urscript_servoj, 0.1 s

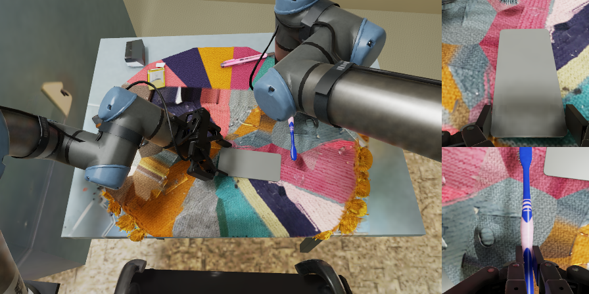R joints -41 -121 -87 -69 90 -137, 518 -90 73, -9 -9 -99, -9 99 -9, 12. L joints -103 -119 -130 -10 46 74, 394 57 10, -3 -71 -71, -100 4 0, 75. Camera 61 3 765, 44 8 -90, 9 -99 -5
servoj([-0.7222, -2.1137, -1.5245, -1.2028, 1.5712, -2.3945]) # right
rq_move(221) # right
servoj([-1.8048, -2.0707, -2.2705, -0.1829, 0.7995, 1.2918]) # left
rq_move(36) # left

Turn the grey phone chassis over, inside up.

servoj([-0.7160, -2.2292, -1.3334, -1.3608, 1.5410, -2.8453]) # right
rq_move(255) # right
rq_move(67) # left
